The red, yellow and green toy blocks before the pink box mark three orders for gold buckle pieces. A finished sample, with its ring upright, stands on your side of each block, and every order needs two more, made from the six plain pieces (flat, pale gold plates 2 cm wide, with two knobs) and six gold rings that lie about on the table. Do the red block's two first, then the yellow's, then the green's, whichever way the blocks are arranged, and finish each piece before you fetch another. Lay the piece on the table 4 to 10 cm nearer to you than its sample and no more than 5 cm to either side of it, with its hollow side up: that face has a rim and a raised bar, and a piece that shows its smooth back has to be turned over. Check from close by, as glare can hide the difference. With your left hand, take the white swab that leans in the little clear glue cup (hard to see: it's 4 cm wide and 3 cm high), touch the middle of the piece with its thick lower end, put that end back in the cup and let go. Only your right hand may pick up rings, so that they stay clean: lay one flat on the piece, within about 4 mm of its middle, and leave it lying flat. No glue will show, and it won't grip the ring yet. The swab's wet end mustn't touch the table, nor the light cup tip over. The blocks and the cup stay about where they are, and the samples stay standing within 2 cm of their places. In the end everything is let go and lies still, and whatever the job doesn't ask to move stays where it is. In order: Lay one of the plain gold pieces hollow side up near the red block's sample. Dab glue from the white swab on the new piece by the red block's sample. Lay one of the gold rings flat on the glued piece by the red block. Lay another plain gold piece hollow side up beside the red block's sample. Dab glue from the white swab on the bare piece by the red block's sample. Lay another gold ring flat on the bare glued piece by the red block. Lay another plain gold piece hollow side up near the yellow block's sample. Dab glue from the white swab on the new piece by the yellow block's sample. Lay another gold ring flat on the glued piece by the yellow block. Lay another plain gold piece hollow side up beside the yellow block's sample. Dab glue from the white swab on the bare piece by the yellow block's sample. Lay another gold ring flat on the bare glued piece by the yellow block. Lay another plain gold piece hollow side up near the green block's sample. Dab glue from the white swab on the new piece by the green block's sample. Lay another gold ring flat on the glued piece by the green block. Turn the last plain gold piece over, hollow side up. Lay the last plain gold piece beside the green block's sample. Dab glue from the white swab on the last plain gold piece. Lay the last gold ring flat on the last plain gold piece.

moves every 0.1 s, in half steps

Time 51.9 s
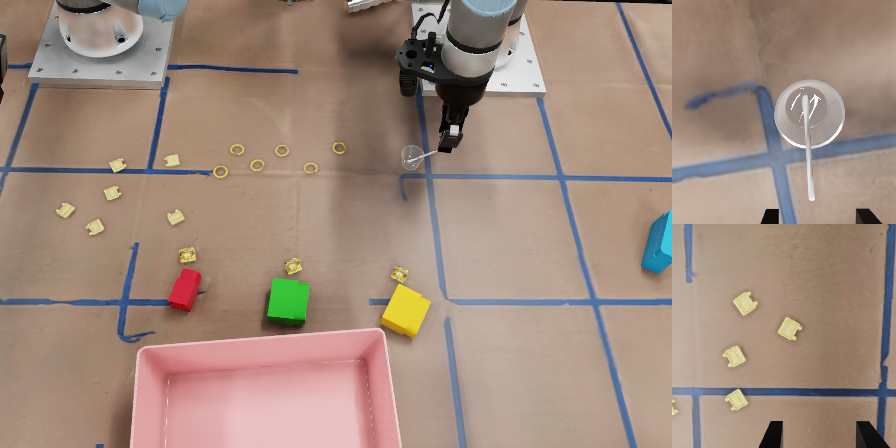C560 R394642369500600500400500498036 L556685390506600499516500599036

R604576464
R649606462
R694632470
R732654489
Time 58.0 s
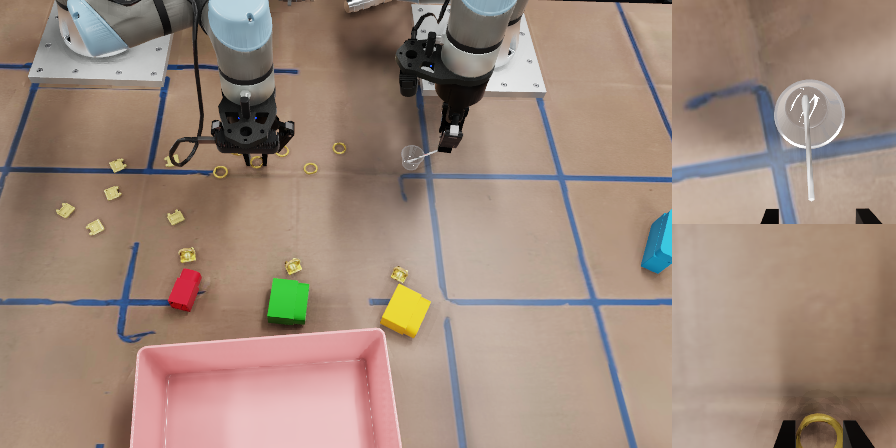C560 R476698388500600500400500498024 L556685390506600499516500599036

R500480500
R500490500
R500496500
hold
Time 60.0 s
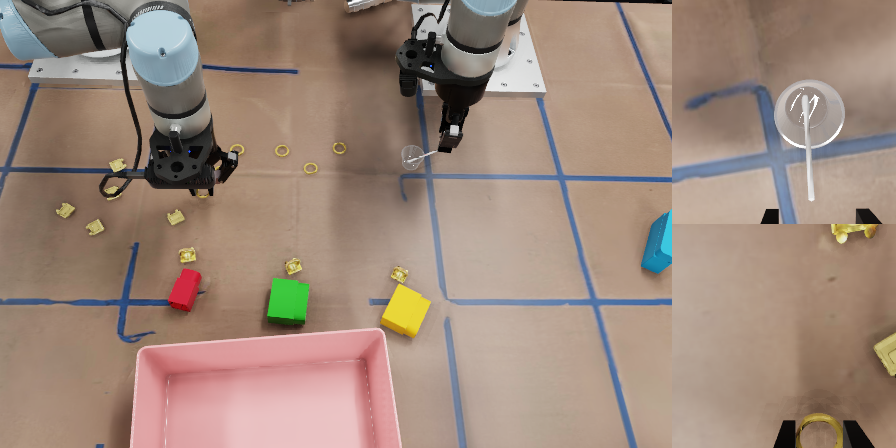C560 R455696371500600500400500498024 L556685390506600499516500599036

R410498449
R447496470
R471496482
R485496491
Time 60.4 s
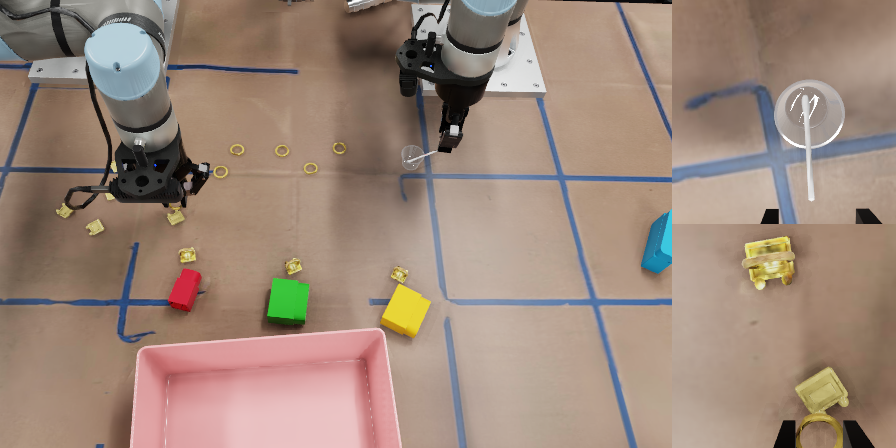C560 R444696365500600500400500498024 L556685390506600499516500599036

R493498495
R496498497
hold
hold
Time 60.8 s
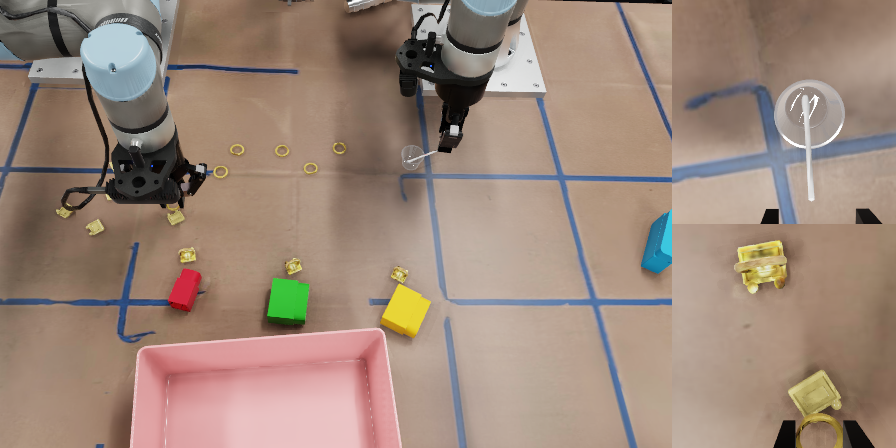C560 R444696365500600500400500498024 L556685390506600499516500599036

hold
R501506492
R501514486
R501522482
R500526478
R502526480
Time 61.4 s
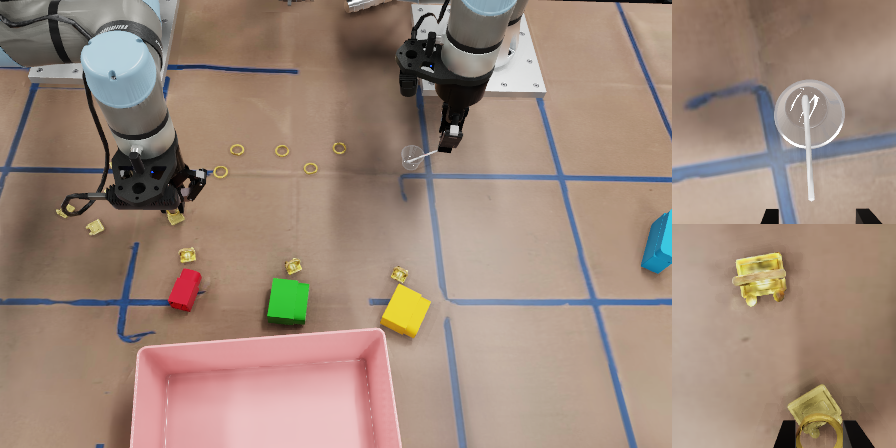C560 R444698363500600500400500498024 L556685390506600499516500599036

R501520484
R502514490
R501508494
R501504496
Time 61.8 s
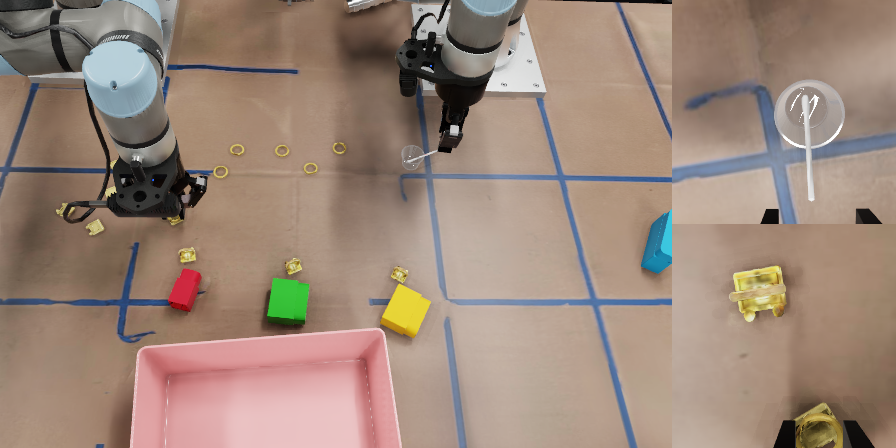C560 R444700361500600500400500498024 L556685390506600499516500599036

R500502498500500500514
R500500500500500500512
R500500500500500500512
R500500502500500500512
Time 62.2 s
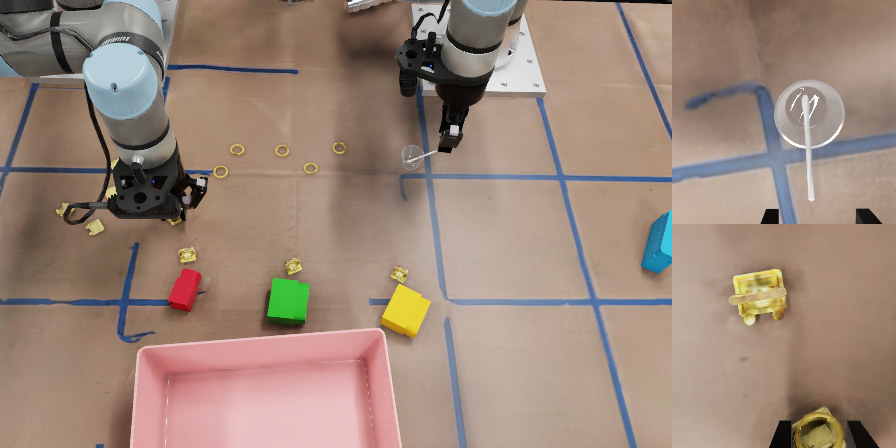C560 R444700361500600500400500498032 L556685390506600499516500599036

R500500502500500500509
hold
hold
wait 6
R500468510
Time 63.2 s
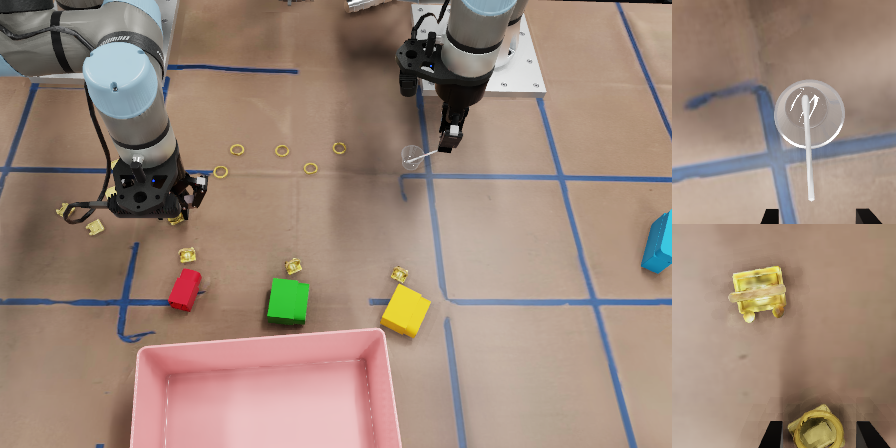C560 R444700361500600500400500498036 L556685390506600499516500599036

R500440522
R500442522
R501454518
R500472512
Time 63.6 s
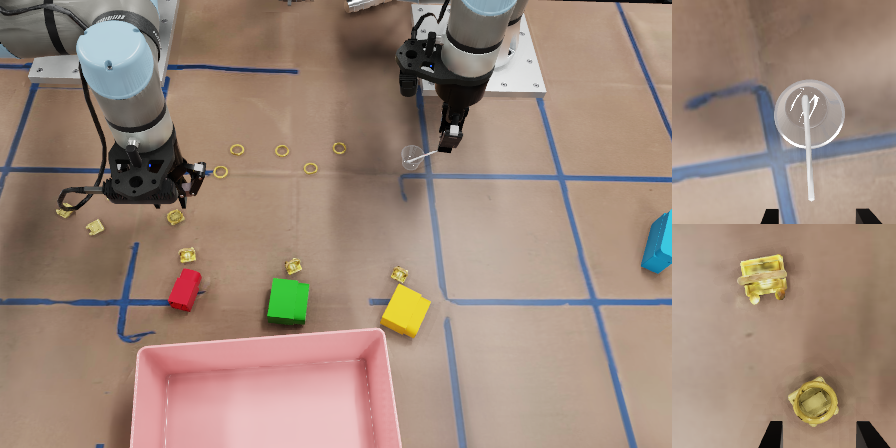C560 R444694363500600500400500498036 L556685390506600499516500599036

R501486508
R501494504
hold
R500504498
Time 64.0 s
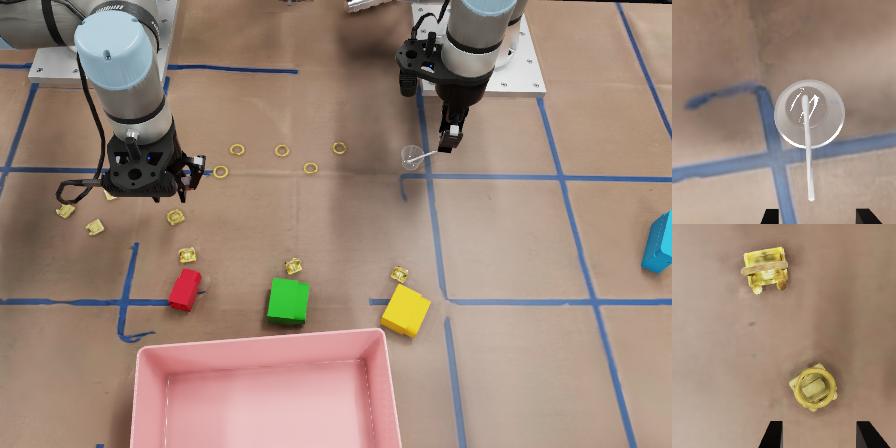C560 R444692364500600500400500498036 L556685390506600499516500599036

R500506498
R498506498
R498506498
R498504498
hold
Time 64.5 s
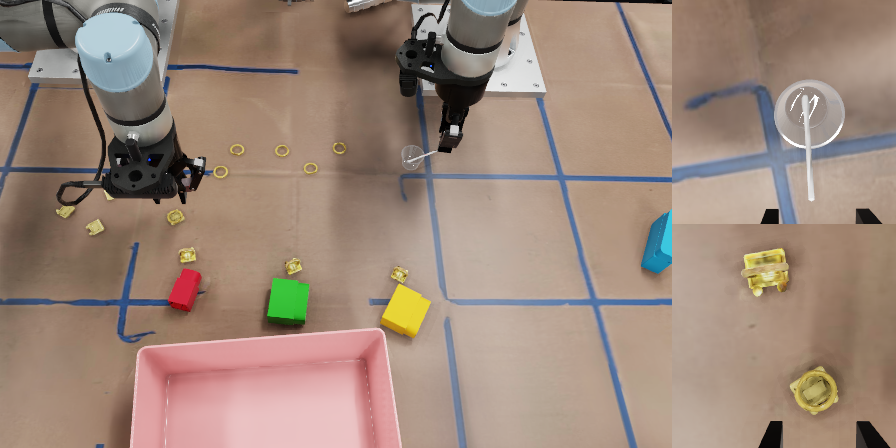C560 R444692364500600500400500498036 L556685390506600499516500599036

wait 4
R500500500
R494500499500496500500
R484500497500490500500
R472502495500484500500
R461502493500476500500
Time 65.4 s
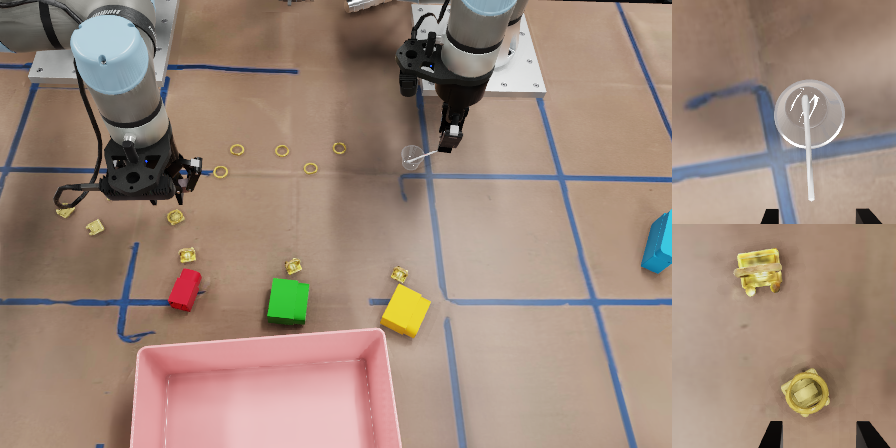C560 R442693364500600500400500494036 L556685390506600499516500599036

R449502489500468500500
R439504487500462500500
R429504487500456500500
R421504488498450500500
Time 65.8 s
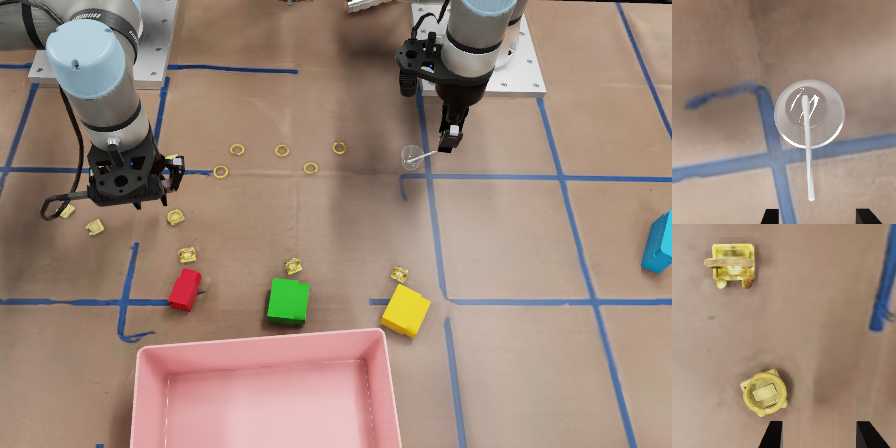C560 R435693363500600501402500479036 L556685390506600499516500599036

R414504491498446500500
R410506492498444500500
R406506493500442500500
R405506497500440500500
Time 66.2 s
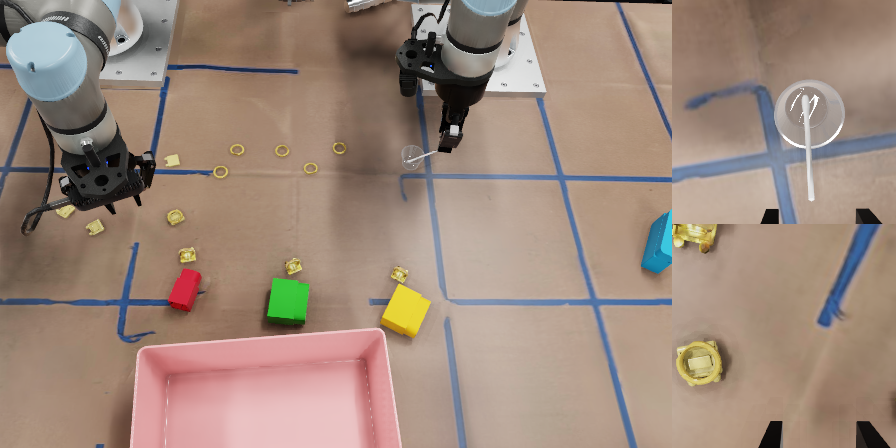C560 R424694362500600500410500457036 L556685390506600499516500599036

R405506499500438500500
R404506503500438500500
R408506506500440500500
R411506506500442500500
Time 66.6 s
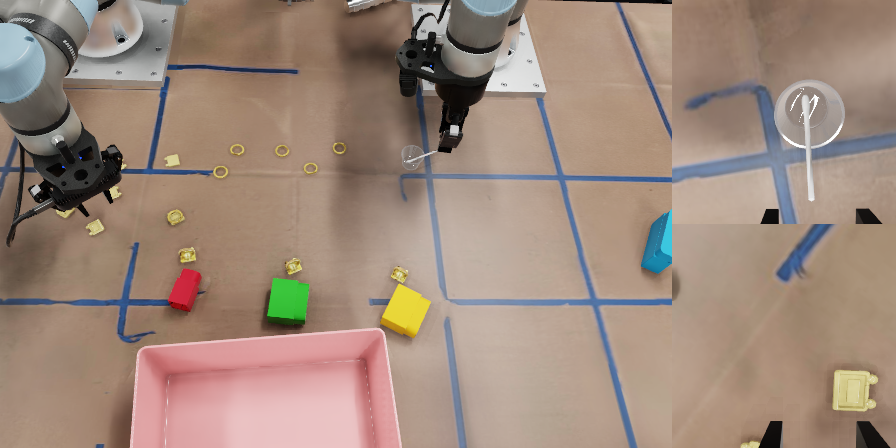C560 R413695362500600501424500436036 L556685390506600499516500599036

R415506509498444500500
R421506510498448500500
R429504510498452500500
R437504509500458500500
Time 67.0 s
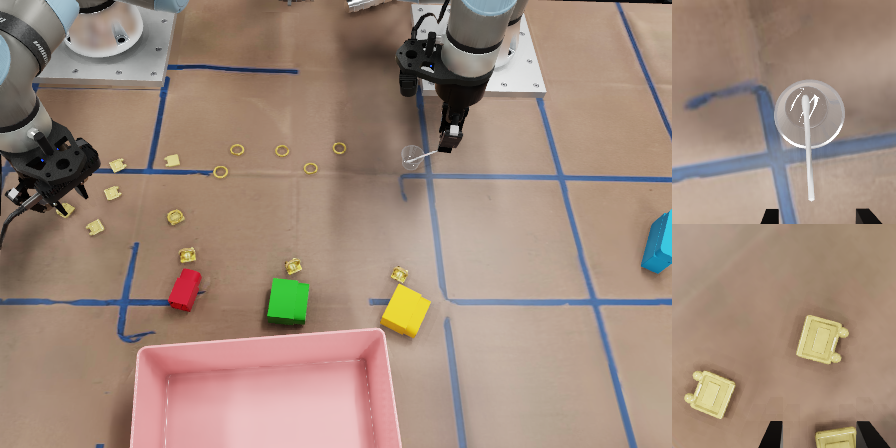C560 R403696363500600500440500420036 L556685390506600499516500599036

R448502509500464500500
R458502507500472500500
R471500505500480500500
R481500503500486500500
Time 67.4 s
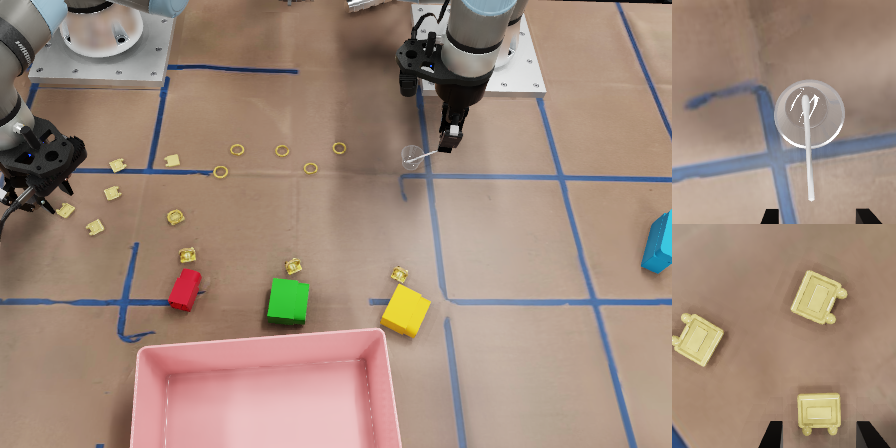C560 R398696364500600501450500414036 L556685390506600499516500599036

R489500502500492500500
R494500501
hold
hold
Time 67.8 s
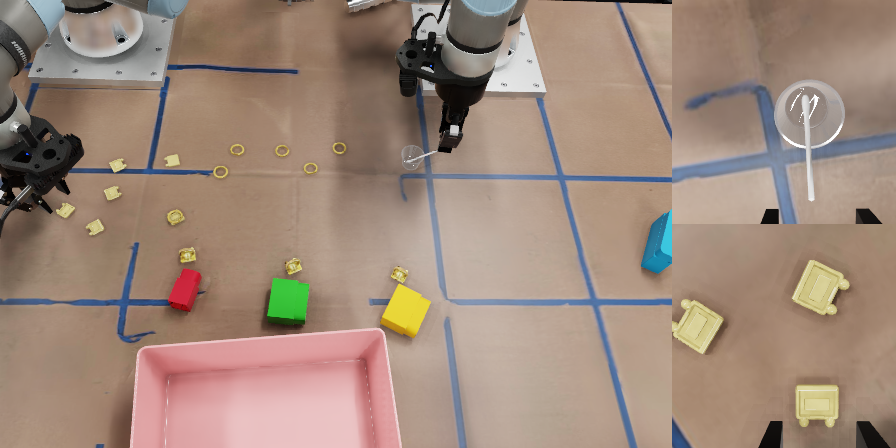C560 R397696364500600501453501412036 L556685390506600499516500599036

hold
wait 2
R507510497
R511520494
R516530493
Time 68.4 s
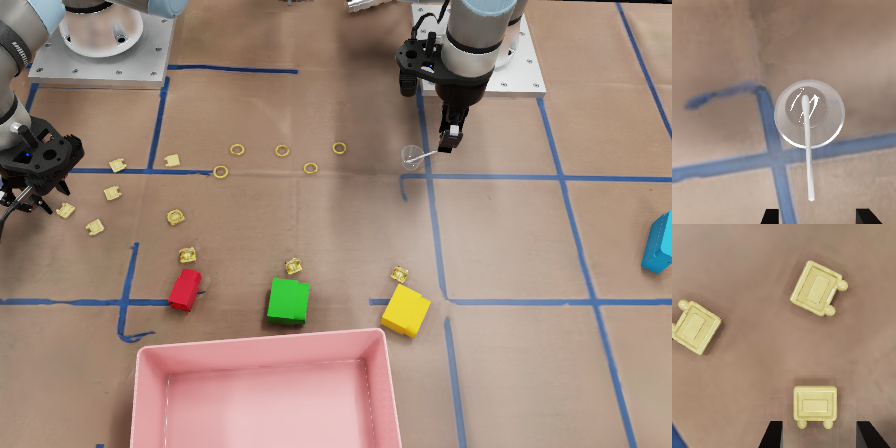C560 R397697364500600500453500412036 L556685390506600499516500599036

R518536491
R516532493
R511524496
R507516497
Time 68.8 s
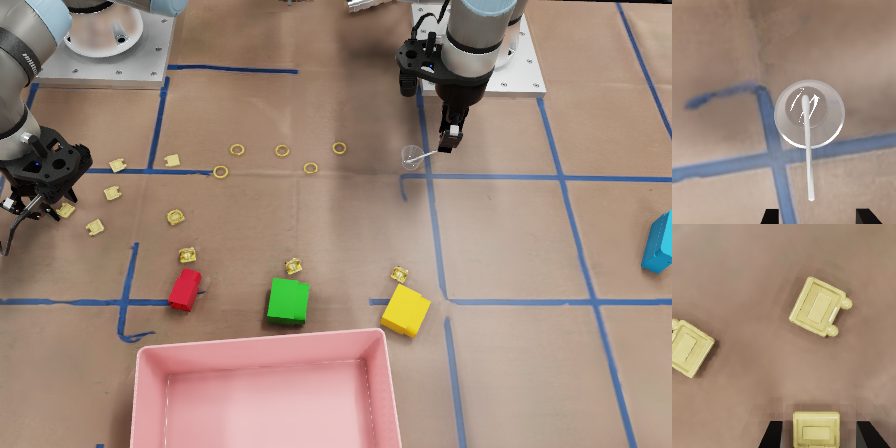C560 R399701363500600500453500412036 L556685390506600499516500599036

R504508499500500500494
R504506501500500500494
R502504500500500500494
hold
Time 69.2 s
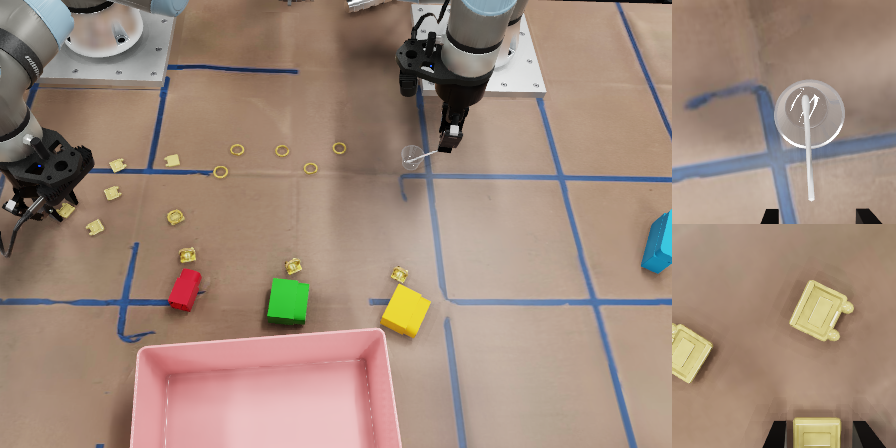C560 R399701363500600500453500412031 L556685390506600499516500599036

hold
hold
hold
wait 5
R500498500500500500482
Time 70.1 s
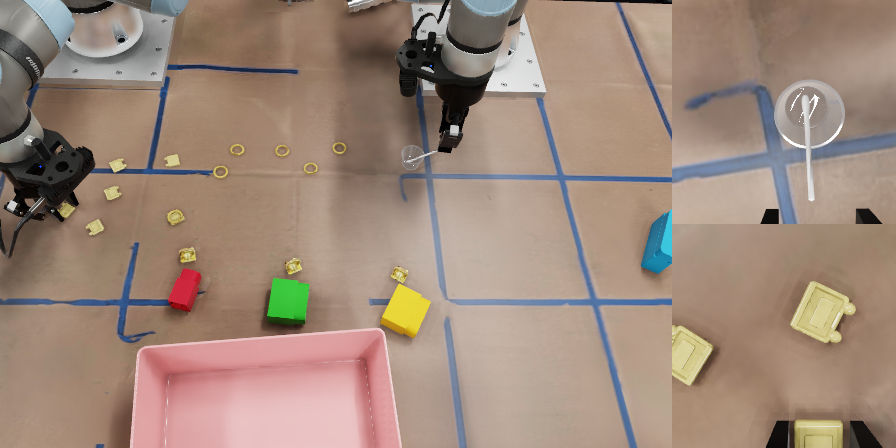C560 R399702363500600500453500412030 L556685390506600499516500599036

R500498500500500500482
R500498500500500500482
hold
R500498500500500500491
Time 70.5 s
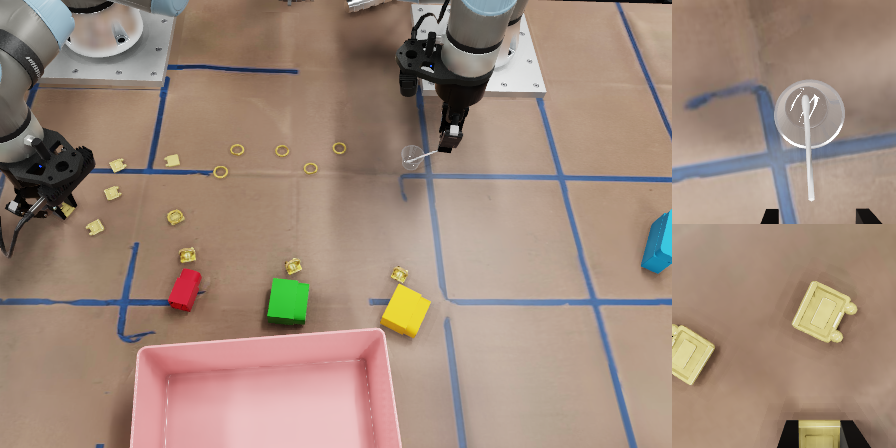C560 R399702363500600500453500412021 L556685390506600499516500599036

R500500500500500500491
R500500500500500500491
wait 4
R500456498
R500410498
R500412500
R500430500
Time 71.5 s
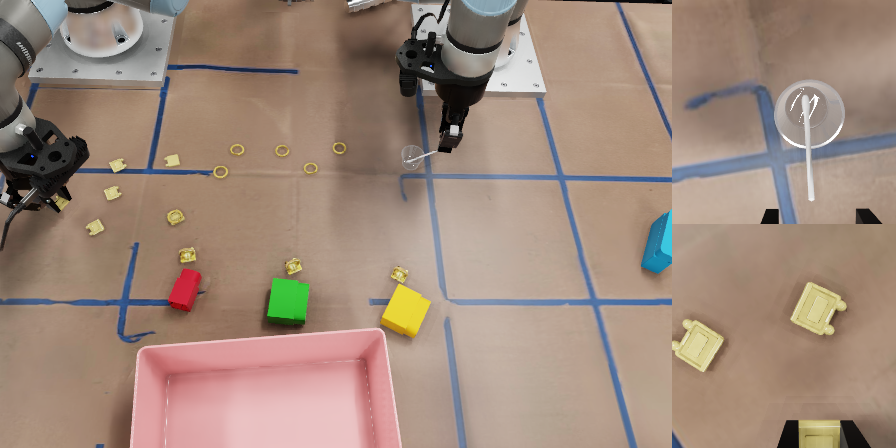C560 R399696363500600500453500412021 L556685390506600499516500599036

R500456502
R500478502
R500490500
R500496500
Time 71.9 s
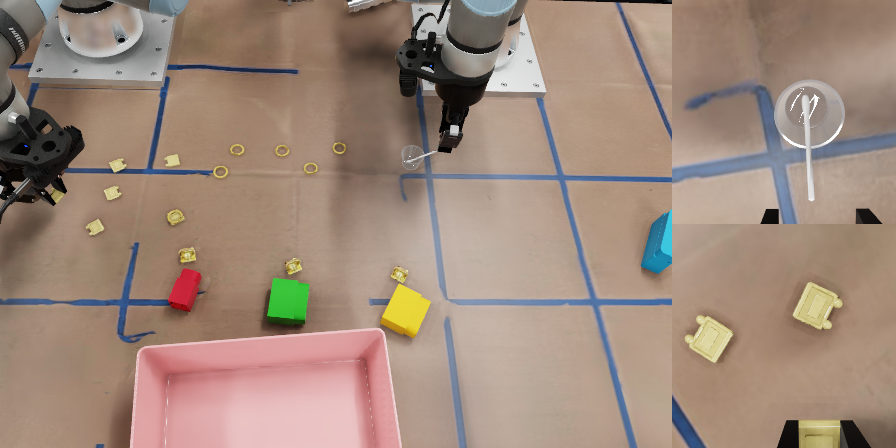C560 R399691363500600500453500412021 L556685390506600499516500599036

hold
hold
hold
R504502499500502500490
R517502495500506500490
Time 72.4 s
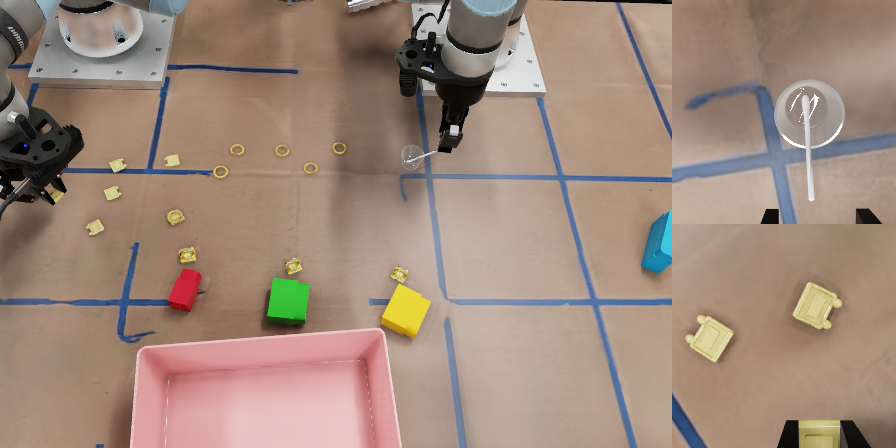C560 R399690363500600500453500412021 L556685390506600499516500599036

R539504489500512500490
R564506481500518500490
R590510476500524500490
R615512472500530500490
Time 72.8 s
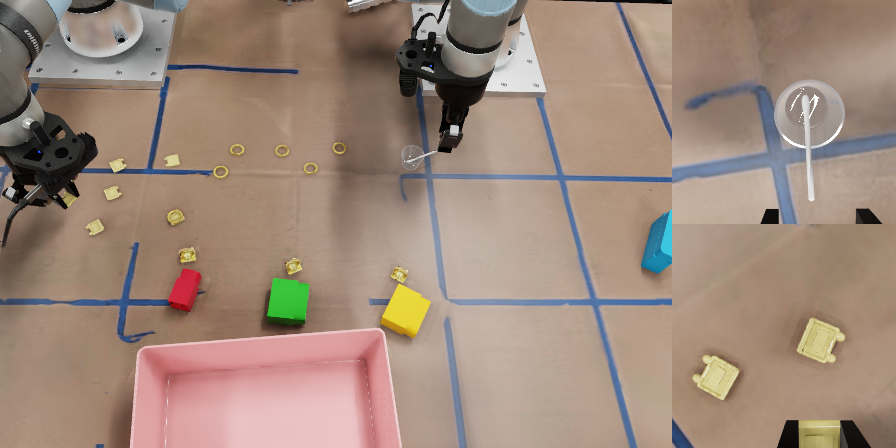C560 R406691361500600500447500415021 L556685390506600499516500599036

R637514474500534500490
R655516477500538500490
R668518484500542500490
R676520491500542500490
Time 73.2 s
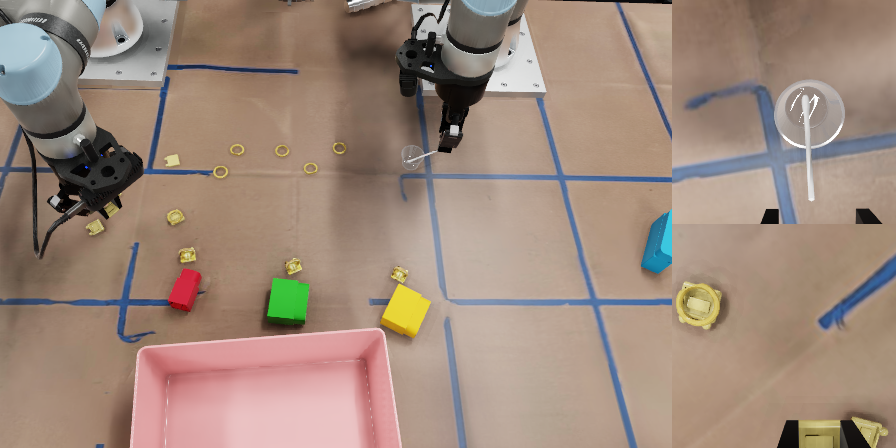C560 R423692358500600500434500425021 L556685390506600499516500599036

R677522502500542500490
R673522509500540500490
R662522517500538500490
R645520520500534500490
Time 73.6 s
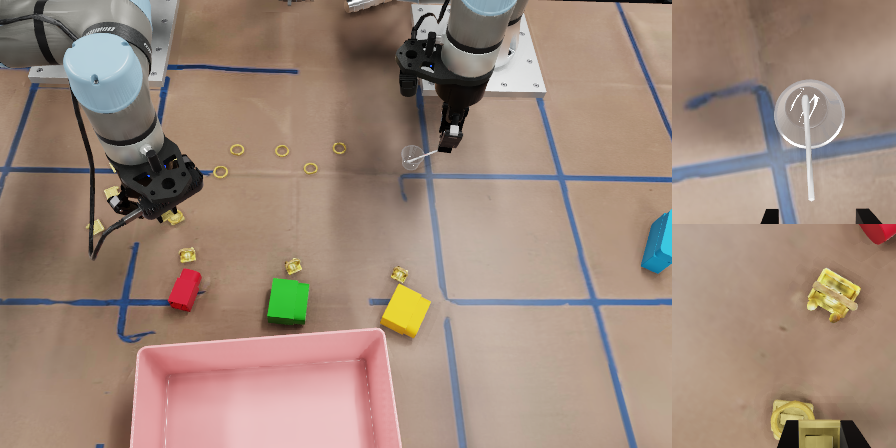C560 R444695359500600500423500437021 L556685390506600499516500599036

R620518522500528500490
R590514518500520500490
R559510513500514500490
R533508508500508500490
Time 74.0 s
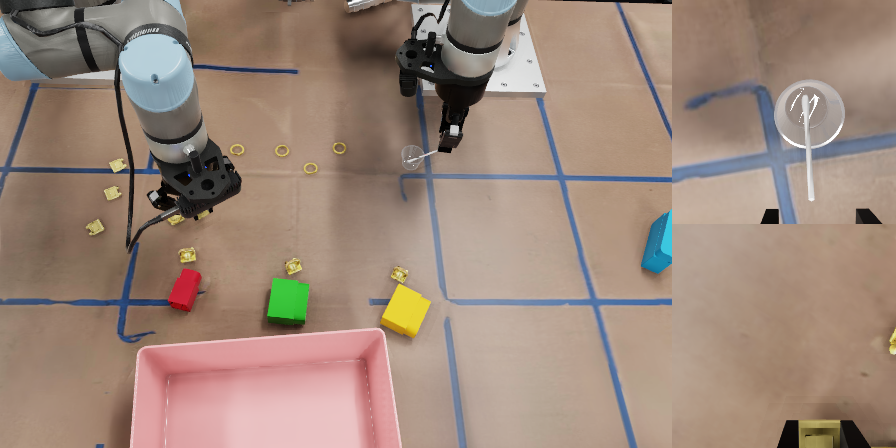C560 R456696361500600500417500445021 L556685390506600499516500599036

R517504505
R508504501
R504502501
hold
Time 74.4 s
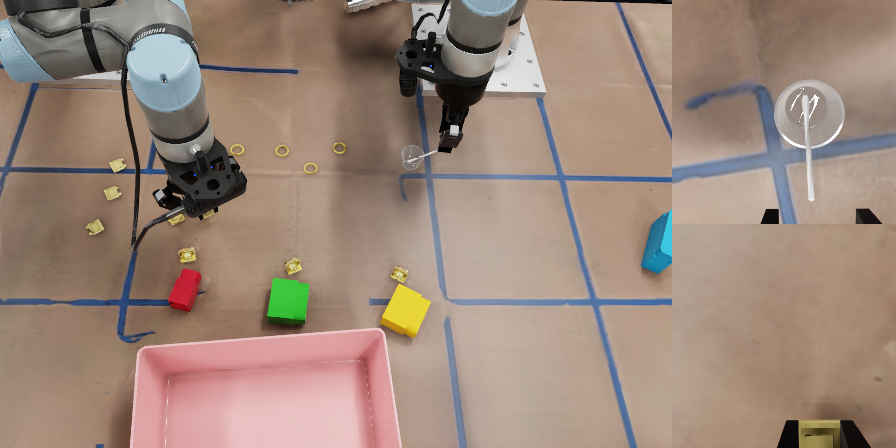C560 R457696361500600500416500446021 L556685390506600499516500599036

hold
hold
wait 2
R500508500 L496510501502500502490
R500514500 L492522501501498504490
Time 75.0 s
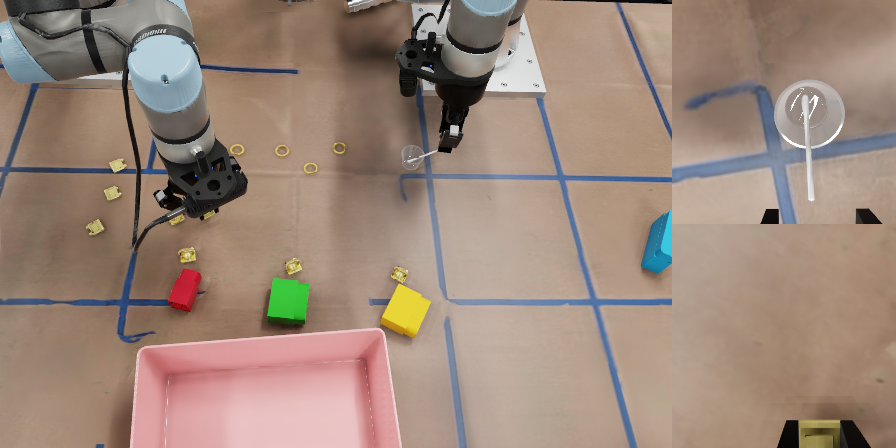C560 R457697361500600500416500446021 L556685390506600499516500599036

R500520500 L486532501501498506490
R500522502 L484538501503498507490
R499524504 L484538501503498509494
R499522504 L484536501503498509500
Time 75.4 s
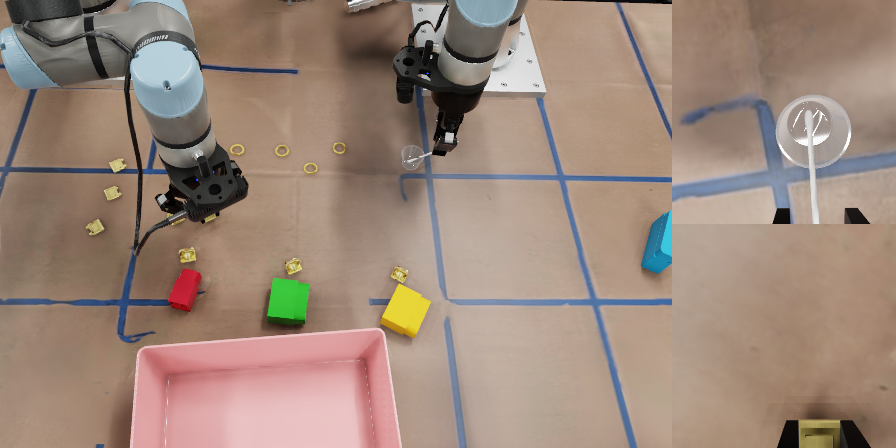C560 R458699361500600500416500446021 L554689390503600500515500599026

R499520504 L486532501501498506500
R500514502 L489524502501498504492
R500510502 L494516501500498502492
R500506502 L496510501500498502492
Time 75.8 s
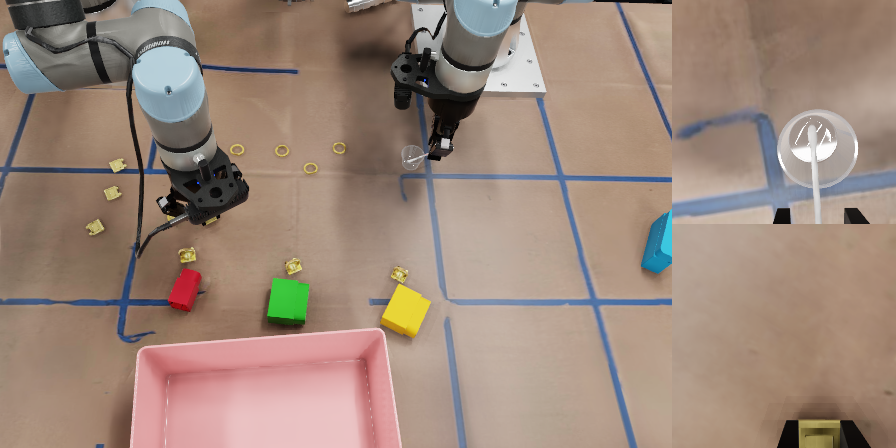C560 R458701361500600500416500446021 L552692390501600500514500599024

R500504502 L498506502
L498504502
hold
hold
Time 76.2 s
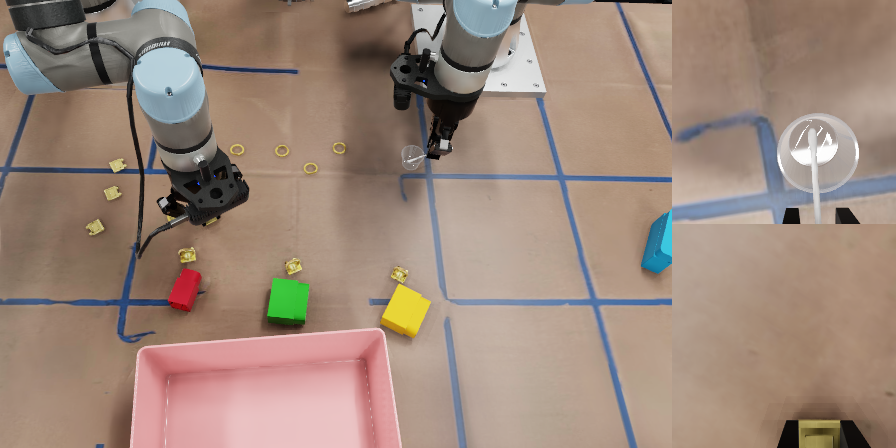C560 R458701361500600500416500446021 L552692390500600500514500599018

hold
hold
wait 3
R500498500500500500515 L500498500500500500482
R500498500500500500515 L500498500500500500482
